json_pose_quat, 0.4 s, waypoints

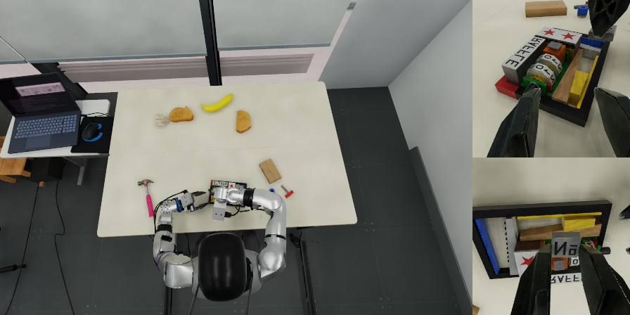R 255 18 82, 5 7 -100, 20 98 8, 21. L 272 91 52, 26 -93 -27, -96 -27 1, 44. Camera 68 -35 1104, 35 -2 -94, -7 -100 0
{"right": {"position": [0.255, 0.018, 0.082], "rotation": [0.023, 0.103, 0.994, 0.039], "gripper": 0.021}, "left": {"position": [0.272, 0.091, 0.052], "rotation": [0.366, 0.638, -0.480, 0.479], "gripper": 0.044}}

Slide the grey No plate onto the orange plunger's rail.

{"right": {"position": [0.269, 0.013, 0.067], "rotation": [0.060, 0.080, 0.995, -0.008], "gripper": 0.010}, "left": {"gripper": 0.045}}
